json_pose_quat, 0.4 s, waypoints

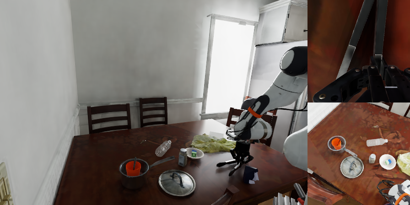R 268 -443 22, 1 0 -100, -98 19 -1, 11. Camera 182 574 601, 59 -78 -22, -79 -61 3
{"arm": {"position": [0.268, -0.443, 0.022], "rotation": [0.001, -0.635, 0.772, -0.003], "gripper": 0.011}}

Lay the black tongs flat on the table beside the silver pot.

{"arm": {"position": [0.266, -0.441, 0.118], "rotation": [0.002, -0.636, 0.772, -0.001], "gripper": 0.000}}
